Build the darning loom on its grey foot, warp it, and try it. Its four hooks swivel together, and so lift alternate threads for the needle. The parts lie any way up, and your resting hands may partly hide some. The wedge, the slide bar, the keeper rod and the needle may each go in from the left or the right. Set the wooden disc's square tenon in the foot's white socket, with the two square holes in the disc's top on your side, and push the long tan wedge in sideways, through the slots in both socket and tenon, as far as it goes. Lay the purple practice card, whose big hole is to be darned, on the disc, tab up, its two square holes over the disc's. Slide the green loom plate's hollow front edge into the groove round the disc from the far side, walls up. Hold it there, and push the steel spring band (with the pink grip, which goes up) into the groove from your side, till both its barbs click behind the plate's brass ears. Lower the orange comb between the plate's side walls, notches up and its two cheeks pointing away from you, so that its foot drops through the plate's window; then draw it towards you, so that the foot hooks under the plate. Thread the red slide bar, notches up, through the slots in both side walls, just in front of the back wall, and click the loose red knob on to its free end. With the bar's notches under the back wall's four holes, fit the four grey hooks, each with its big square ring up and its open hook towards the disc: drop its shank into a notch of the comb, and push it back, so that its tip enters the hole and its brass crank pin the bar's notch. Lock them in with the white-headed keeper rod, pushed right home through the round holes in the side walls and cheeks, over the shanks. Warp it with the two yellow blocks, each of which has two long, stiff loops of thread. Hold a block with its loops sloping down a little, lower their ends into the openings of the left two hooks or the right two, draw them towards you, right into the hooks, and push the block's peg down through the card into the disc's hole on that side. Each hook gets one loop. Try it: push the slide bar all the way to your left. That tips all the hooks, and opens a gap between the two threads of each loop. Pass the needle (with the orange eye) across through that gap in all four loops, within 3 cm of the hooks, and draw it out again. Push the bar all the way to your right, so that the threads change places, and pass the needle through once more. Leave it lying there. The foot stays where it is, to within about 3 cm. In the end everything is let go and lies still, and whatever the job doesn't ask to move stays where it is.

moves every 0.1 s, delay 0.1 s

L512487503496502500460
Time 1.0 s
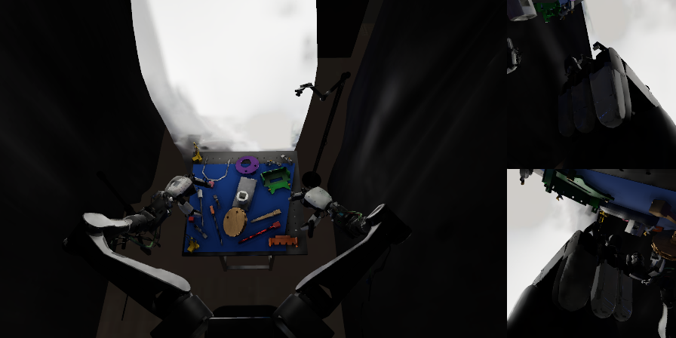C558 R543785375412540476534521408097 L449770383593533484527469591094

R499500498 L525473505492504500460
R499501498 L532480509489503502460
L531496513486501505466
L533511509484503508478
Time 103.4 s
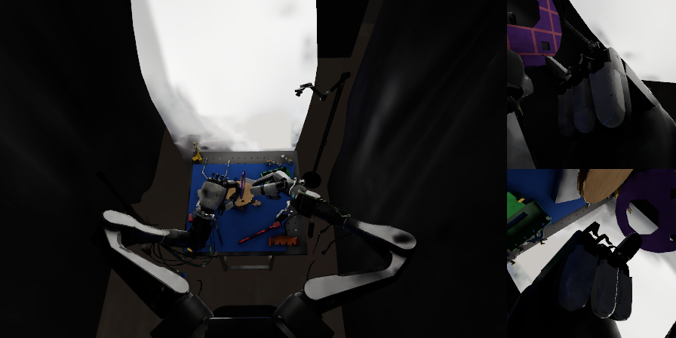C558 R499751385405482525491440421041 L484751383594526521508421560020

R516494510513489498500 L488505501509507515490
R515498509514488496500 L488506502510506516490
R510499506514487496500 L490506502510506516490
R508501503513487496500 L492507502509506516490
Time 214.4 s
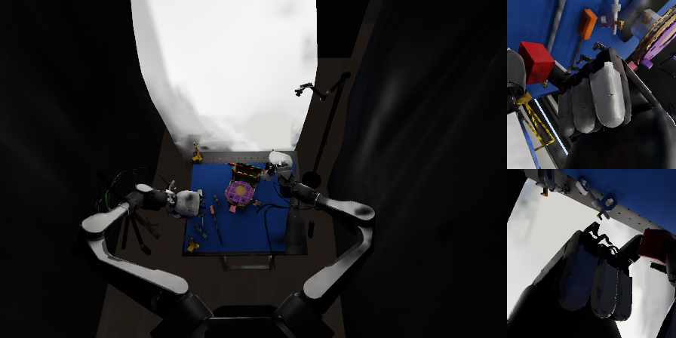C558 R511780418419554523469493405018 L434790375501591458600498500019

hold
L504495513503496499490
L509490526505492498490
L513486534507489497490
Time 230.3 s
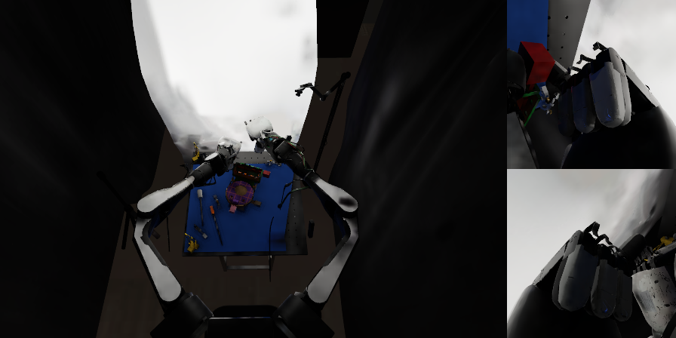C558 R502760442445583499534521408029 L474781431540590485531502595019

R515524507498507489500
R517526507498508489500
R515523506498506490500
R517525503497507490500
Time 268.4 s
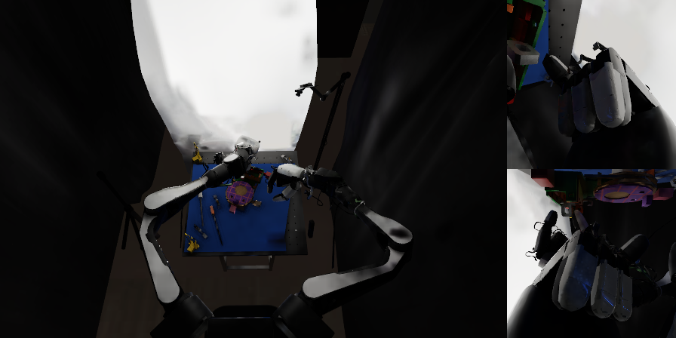C558 R516759382416518448551492415020 L492771424539591487534499594032

R525492531498508500500 L500494500
R523490534498511500500 L500490500
R518487534496513500500 L500487500
R512489528498511500500 L500488501
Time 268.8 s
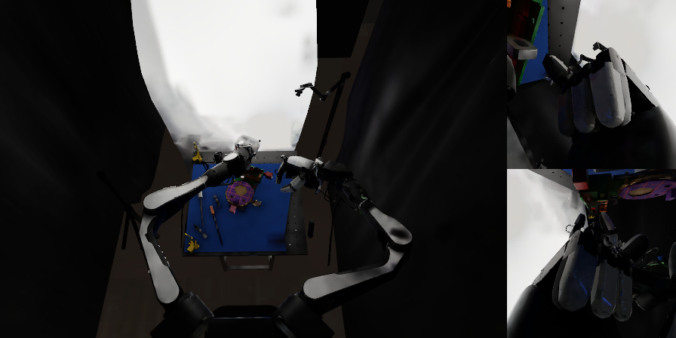C558 R526755393410515460538486409020 L492768424539591486535499594032

R510489530499513500500 L500482501
R509488532496517500500 L500476500
R506491522499511499500 L501482501
R506493522501510498500 L501492501
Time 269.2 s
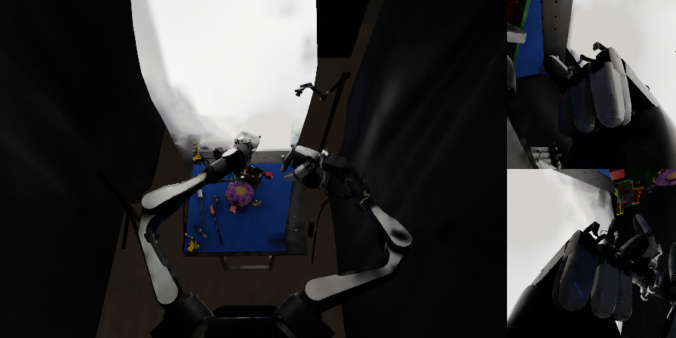C558 R530751404404514477520483404020 L492760424540591487535498594032

R506492526498515499500
R506494530500517497500
R505495529501516496500
R503498524501513496500
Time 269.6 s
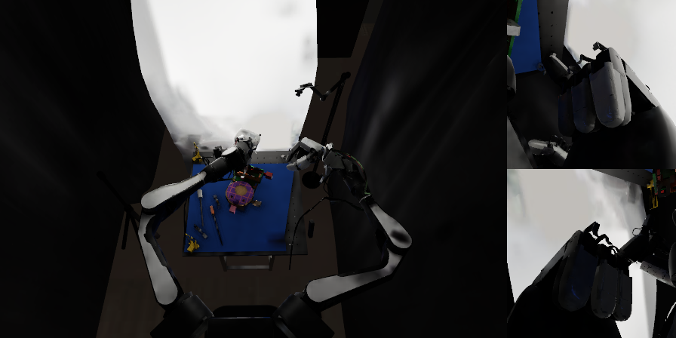C558 R534749414401513501496477403020 L492760424540591487535498594032

R501500520502511495500
R501502519501511494500
R501504519502511493500
R500507521501513493500
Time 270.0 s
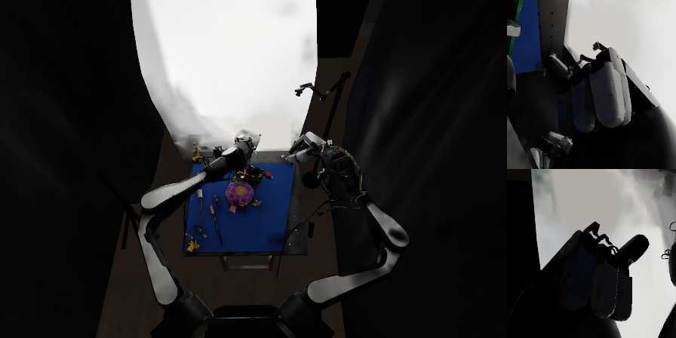C558 R536748423403516520476478405020 L492760424540591487534498594032

R500510522501515493500
R500514522501515492500
R499518521501515491500
R498522520501516491500
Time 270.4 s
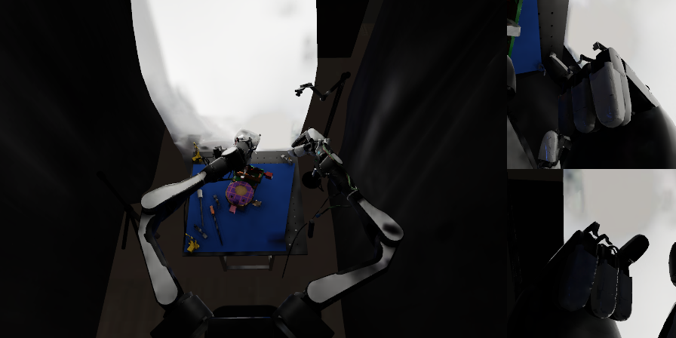C558 R538752432412522543453481414020 L492760424540591487534498594032

R497525520501516491500
R497531519501516491500
R497535518501516491500
R495525511500509494500
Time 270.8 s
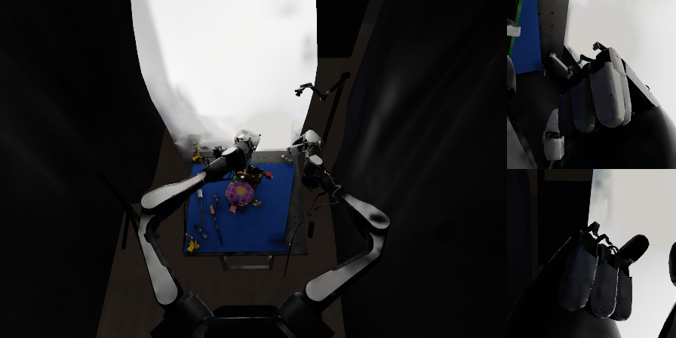C558 R540762440428530563432489428020 L492760424540591487534498594032

R493526508500506495500
R497531509502508495500
R499535509501509493500
R496525504500505495500
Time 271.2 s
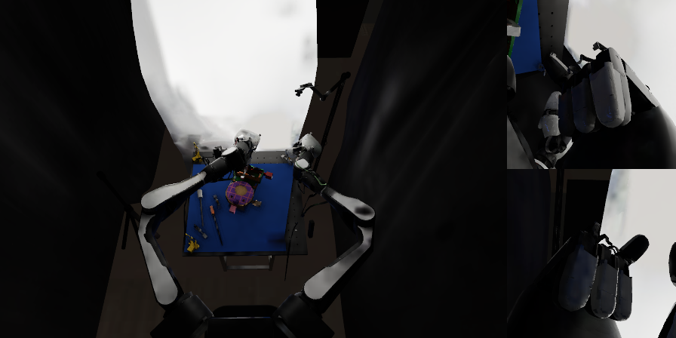C558 R540773443438533571423495436020 L492760424540591487534498594032

R493520502500502498500
R496519501501502499500
R500519501
R500517500500501498500
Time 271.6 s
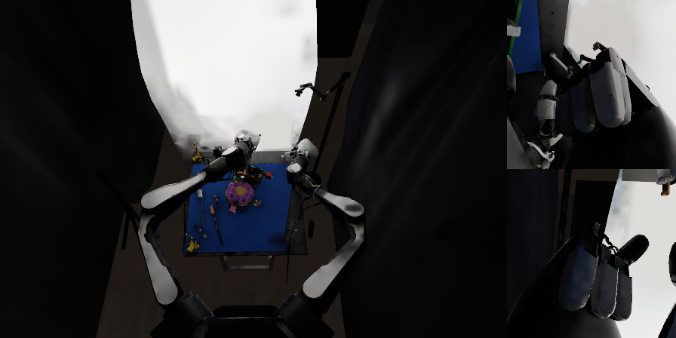C558 R539779444441534573421497438020 L492760424540591487534498594032

R499513501
R499511501500501499500
R499510500
R498509500
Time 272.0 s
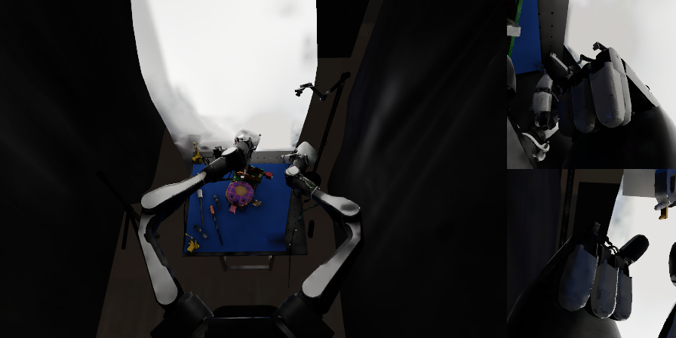C558 R540784444442534574421498439020 L492760424540591487534498594032

R499509500500501499500
R499508501
R498506501
R498503500
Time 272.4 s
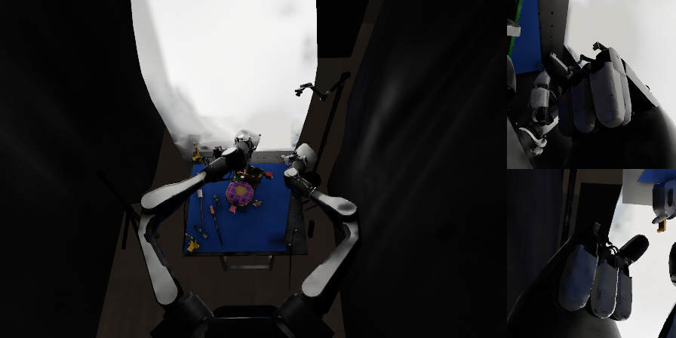C558 R540786444443535575420498440020 L492760424540591487534498594032

hold
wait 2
R500507500
R501514500500499499500
R501517499
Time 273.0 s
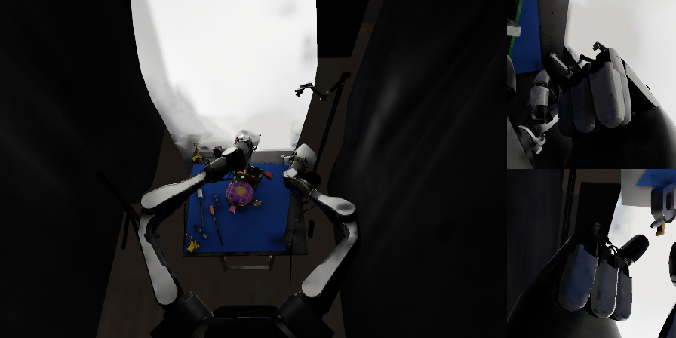C558 R540788444444535575420499440020 L492760424540591487534498594032

R500516499
R499513499
R499510499
R499508500500498500500
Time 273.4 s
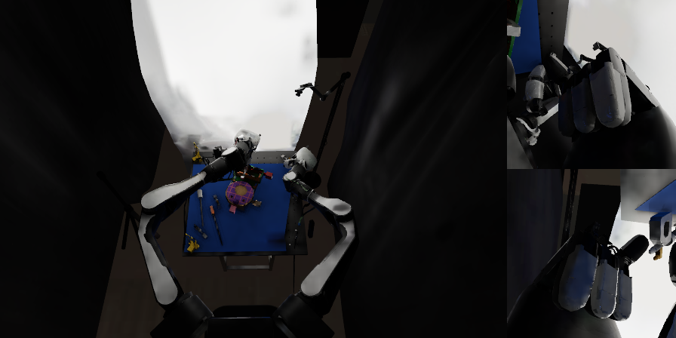C558 R541793444444535575420499440020 L492760424540591487534498594032

R499506500
R499505500
R500505499
R500505499499500499478
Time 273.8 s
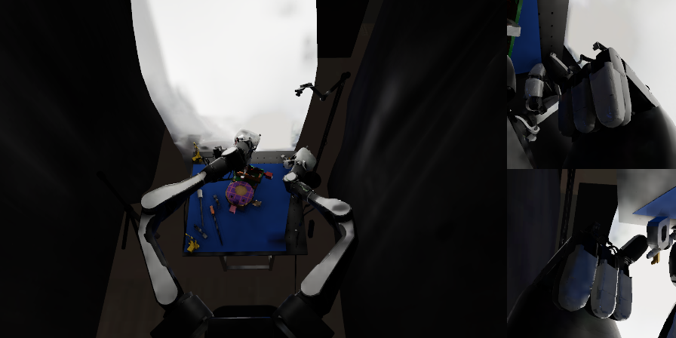C558 R540793444442535574421499439020 L492760424540591487534498594032

R500505498499500499478
R500505498499499500488
R500505498499499500494
R500505498499500500494
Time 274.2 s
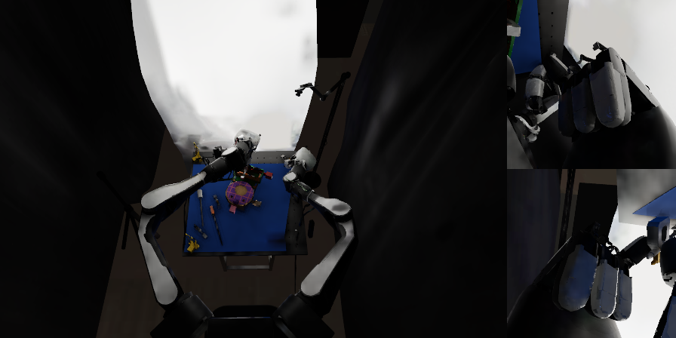C558 R540794444442535574421500438009 L492760424540591487534498594032

R501505498500500500494
R501495498
R501486497
R501479499
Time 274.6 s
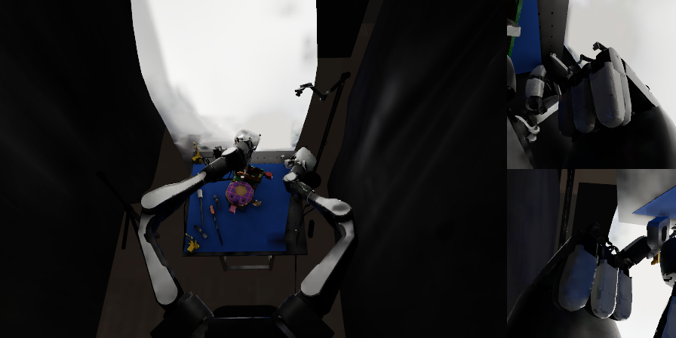C558 R540793443442536573422499438009 L492760424540591487534498594032

R502473502
R503479503
R503488502
R502495501
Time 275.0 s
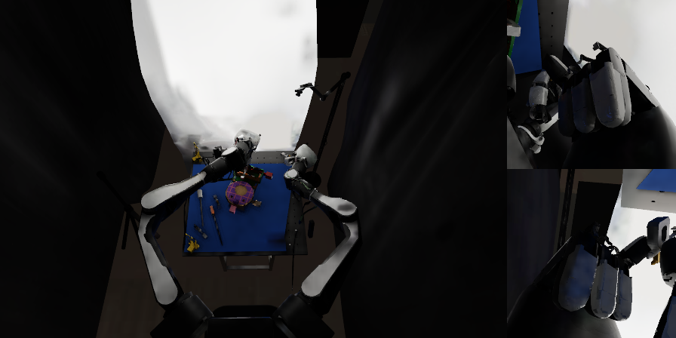C558 R540787443442535573421500438009 L492760424540591487534498594032

R501497501
R501497501
R501497501
R501497501
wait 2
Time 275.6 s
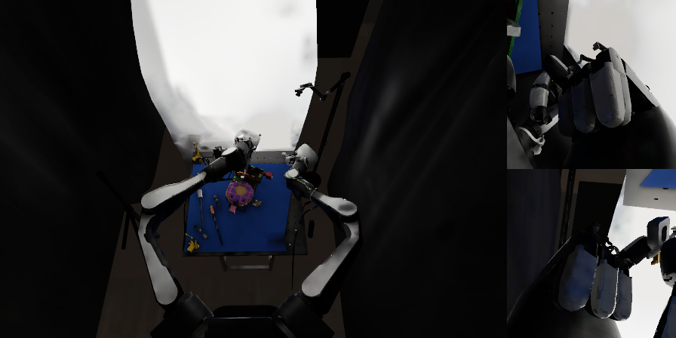C558 R541786444442535574421500438009 L492760424540591487534498594032

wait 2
R499488498494502505494 L498484499503505501496
R497476495489504510494 L497469499505511502500
R495466494489506514494 L496472498508515501500
R495465491489507514494 L495483497509516501500
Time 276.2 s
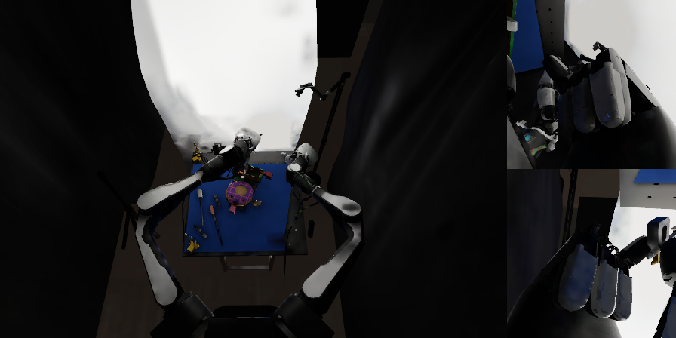C558 R539780441441539571420484442009 L492752424535593488547493588032

R493469486488507514494 L493497493509516502500
R491471484488507514494 L491500493510516502500
R489474481487506513494 L492503491510516502500
R488476479487506513494 L492504489510516502500
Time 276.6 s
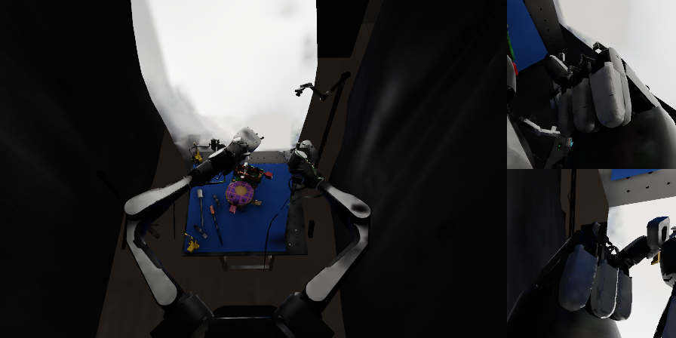C558 R535770434440541568421460455009 L489752421528596494567485573032

R487477478487507513494 L493505487511516502500
R487480476487506513494 L494504486511515502500
R486482475487506513494 L494504483512515502500
R486484473487506512494 L495504481512515501500
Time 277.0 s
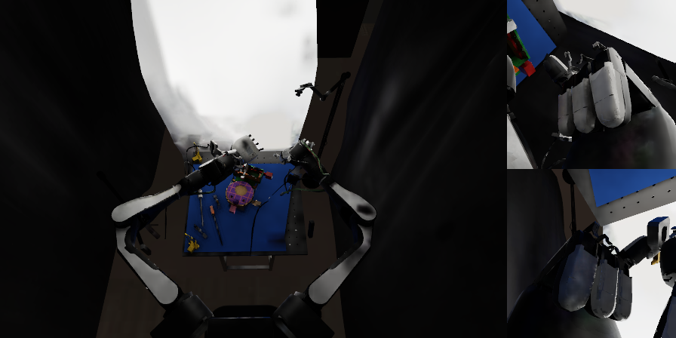C558 R529762425438542566427438471009 L488753416525597504581477553032

R485486472486506512494 L494503479513515502500
R484488471486506512494 L494502478513515502500
R485490472486506512494 L495501475513515501500
R485491471486505512494 L496501473513514501500
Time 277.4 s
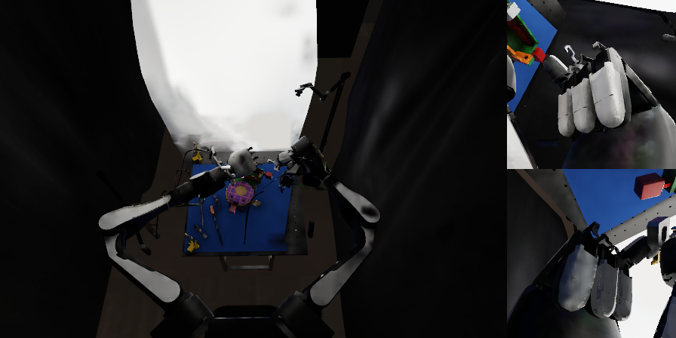C558 R522757414435543563438422490009 L487754408524595517591472529032

R485493472487505512494 L497500471513514500500
R485495471487506512494 L498499468512514499500
R486497471486505512494 L498497466513514499500
R487498471486505512494 L498496464513514499500
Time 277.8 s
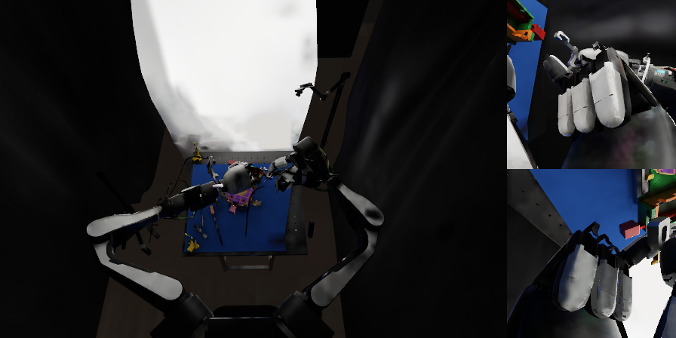C558 R515755402432543560453412509009 L487753396529591530595468505032

R488500474486506512494 L499495462513514498500
R488501473486505512494 L499495461513514498500
R494503483491503507494 L499497475507509499500
R495504485492503506494 L499497475507508498500
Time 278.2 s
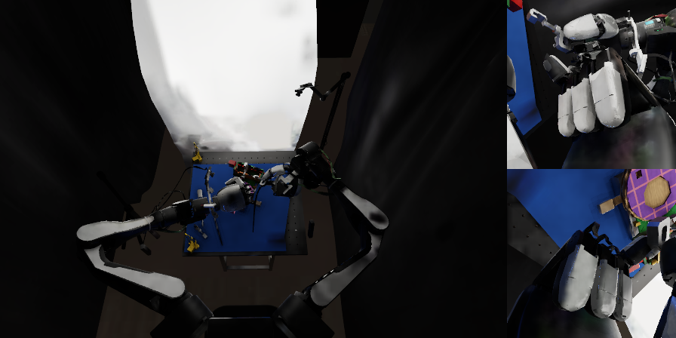C558 R509754393429541557469409527009 L487752383538584539593467482032

R492504483489505509494 L500494470510511497500
R493503485491503507494 L501497473506509498500
R495504487491503507494 L503497474507510498500
R494504487490505509494 L504497473509511497500
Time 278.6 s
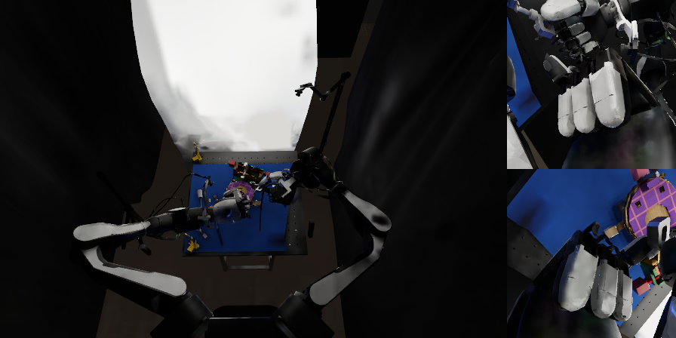C558 R506755388427540556480410539009 L487750374545578543588467467032

R495504488491504507494 L504499476507510497500
R497504492494503505494 L509502490503507498500
R498504494495503505494 L513504502502505499500
R498503495495502504494 L514504506502504499500
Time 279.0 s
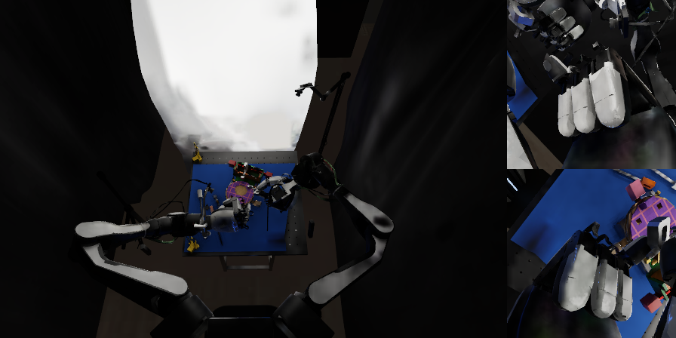C558 R504756384426538555491413548009 L489750368552573544583467456032

R499503496495502503494 L513504505502503499500
R499502497496502503494 L511503503502502499500
R500503498497502502494 L510503502502502499500
R500502498497501502494 L509502503501502499500
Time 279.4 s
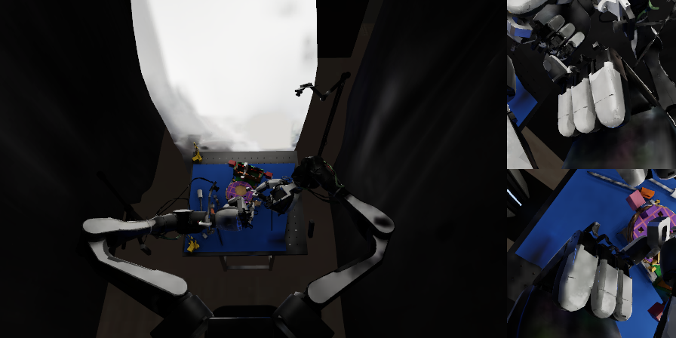C558 R503756382426538555495415553009 L493751370554572544582467453032

R500502499 L506502502
R498502497493503506494 L504500501
R497503495488505510494
R500504498492504506494
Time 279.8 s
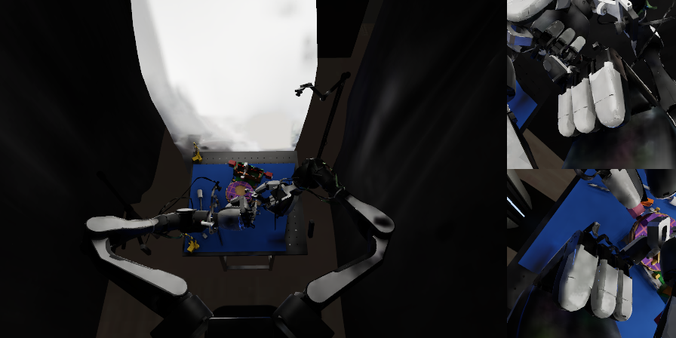C558 R501756380423536553504421561009 L495752370555571544581467452032

R503505502497502501494
R502502502
hold
hold
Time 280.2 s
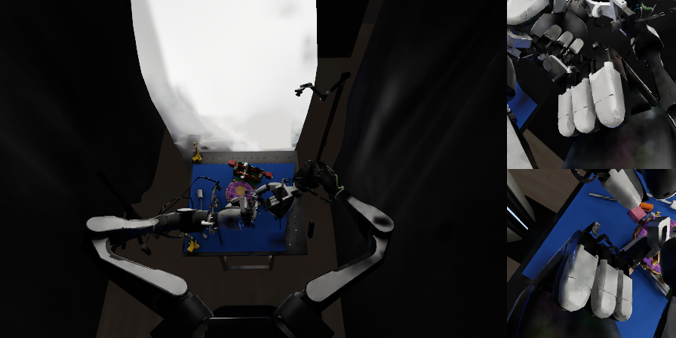C558 R502757380424537553506422562009 L495752370555571544581467451032

hold
L503503505501501500505
L506505510502501500505
L505504509
L506503507
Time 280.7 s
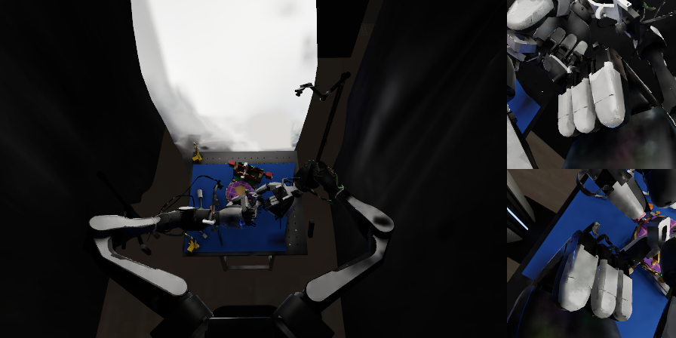C558 R502757380424537553506422562009 L496753373555570545581468450032

L505503506
L505503506
L504502504
L504501503
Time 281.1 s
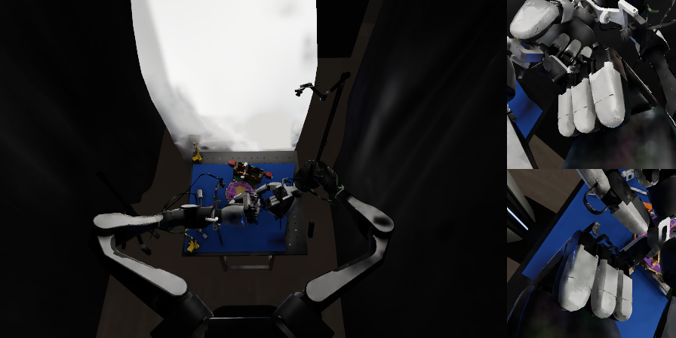C558 R502757380424537553506422562009 L498754375556570545581468450032

L504502504
L503502505
L503502505
L502501502
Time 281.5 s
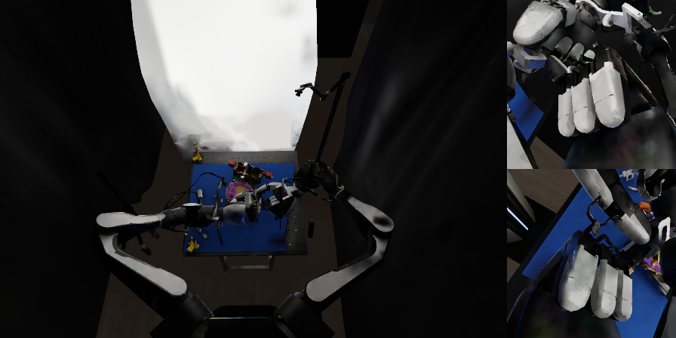C558 R502757380424537553506422562009 L499755377556570545580468450032

hold
L500500500500500500467
L500500500500500500467
L500500500500500500480
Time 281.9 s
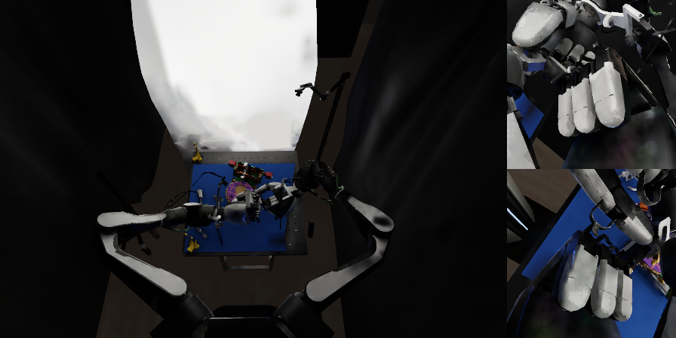C558 R502757380424537554506422562009 L499755377556570544580467450021

L499500500500500500483
L499500500500500500483
L500500500500500500483
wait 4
R500500500500500500522
R500500500500500500522
R500500500500500500516
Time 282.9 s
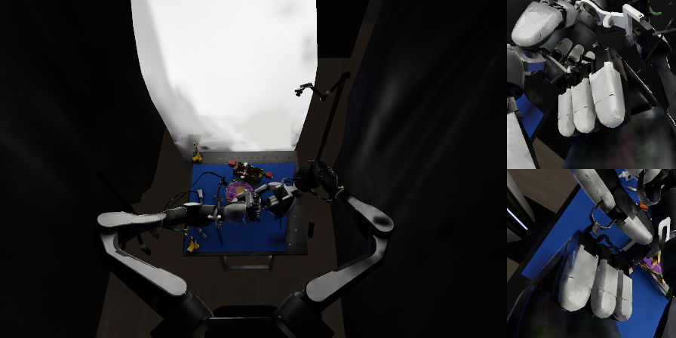C558 R502757380424537554506422562015 L499755377556570544580467450021

R500500500500500500511
R500500500500500500508
R500500500500500500507
R500500500500500500506
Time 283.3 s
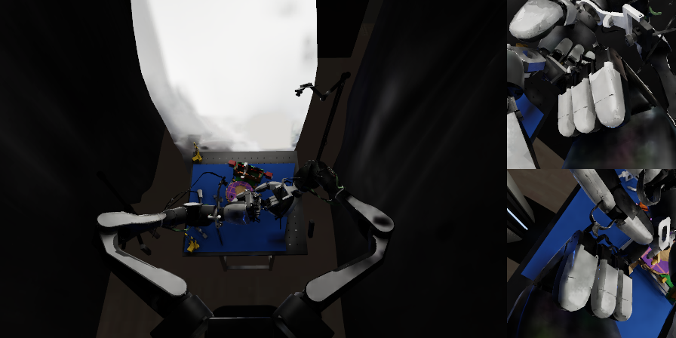C558 R502757380424537554506422562020 L499755377556570544580467450021

R500500500500500500505
R500500500500500500505
R510501500500500500505
R518502501500500500505
R522503503500502499505
R515503503500502499505
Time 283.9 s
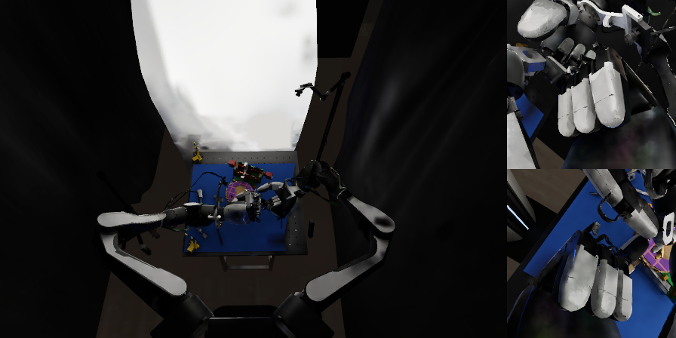C558 R506757380423536553507422562021 L499755377556570544580467450021

R512502501500501500505
R511501501500500500505
R512502502
R511502502
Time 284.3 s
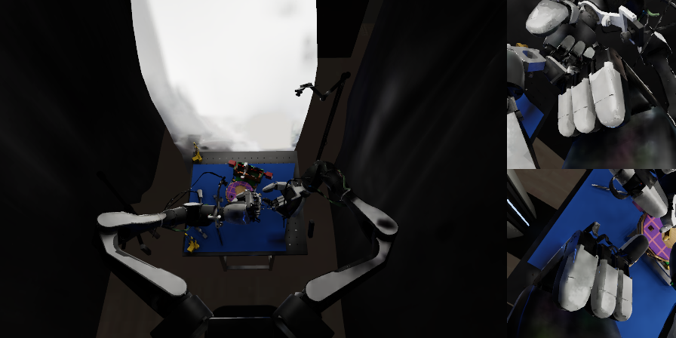C558 R510758381423536554506421562021 L499755377556570544580467450021

R510502501
R509501501
R509501501
R507501501
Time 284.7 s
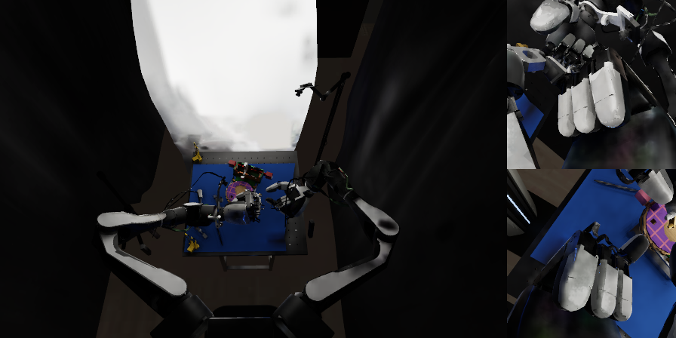C558 R513758381424536554506421562021 L499755377556570544580467450021

R505501500
R502500500
hold
hold
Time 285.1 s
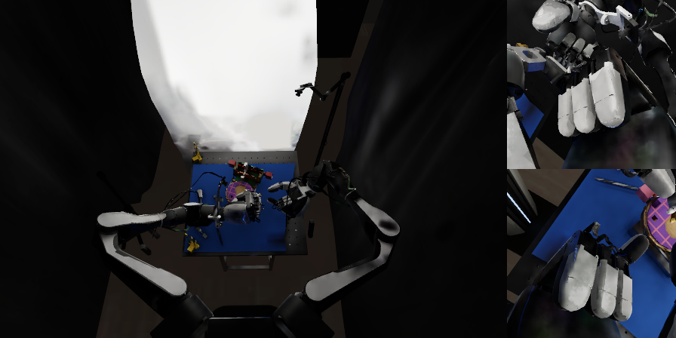C558 R514758381424536554506422562021 L499755377556570544580467450021

hold
R503500500504498500500 L486499506498497500490
R505500500509495501500 L473498513496495500490
R506501501511494500500 L465497517496493500490
R505501502513494500500 L471496526494490501490
R504501502515493501500 L479497533491488502490
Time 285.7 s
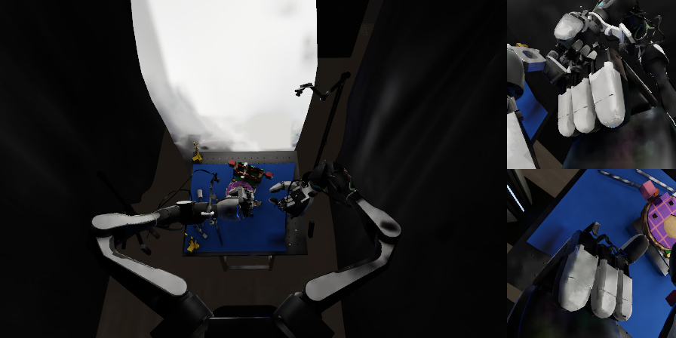C558 R517759381419529551502414551021 L490755382552574543584465459021

R503500502511495501500 L487496529494490501490
R503500502512494501500 L492497529494489501490
R503500500515491501500 L495500533490487501490
R502500502517491501500 L498500536487485500490
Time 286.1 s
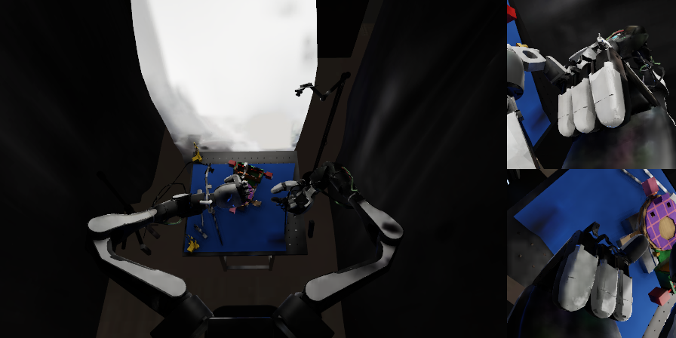C558 R518759381413518546498406533021 L486755395543581541590463478021

R502500502517491501500 L500501535487486500490
R501499502518491501500 L503501531487487500490
R501499502518491501500 L504501529487487500490
R500499502517491501500 L505502526487487499490
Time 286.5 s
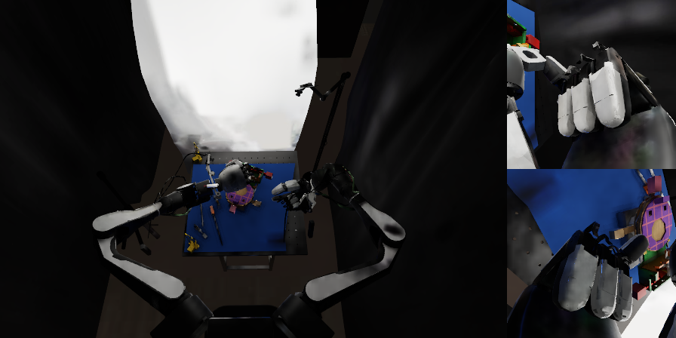C558 R519759381407507536495400509021 L486756408535588531592462504021

R500500502517491501500 L505502524487488499490
R500499501518491502500 L506502521485488499490
R500499501518491502500 L506501520486488500490
R500500502517492501500 L508500517487488500490
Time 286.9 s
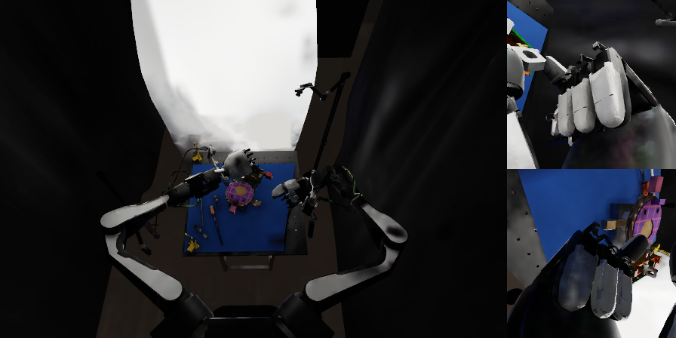C558 R519759382403498523498402483021 L487757416531593518589465528021

R499500502517492501500 L508500516487488500490
R499500501517491501500 L509500512486488499490
R499500501517491501500 L509500511486488499490
R499500501517491502500 L510500508486487499490
